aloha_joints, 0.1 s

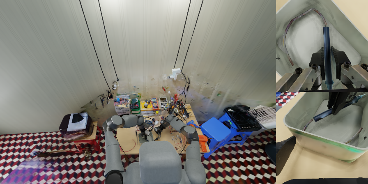R joints 4 68 -76 34 58 34 -81, 468 -52 31, -37 73 -57, 89 45 0, 100. L joints 148 80 -74 -69 -48 0 53, 449 8 36, -23 -18 -96, -82 56 9, 11. Camera -112 66 1334, 70 0 -71, -3 -100 -3
[2.588, 1.402, -1.286, -1.209, -0.830, -0.003, 0.918, 0.11, 0.062, 1.186, -1.333, 0.588, 1.004, 0.600, -1.414, 1.00]

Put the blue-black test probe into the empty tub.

[2.633, 1.369, -1.341, -1.191, -0.774, -0.007, 0.931, 0.00, 0.062, 1.186, -1.333, 0.588, 1.004, 0.600, -1.414, 1.00]
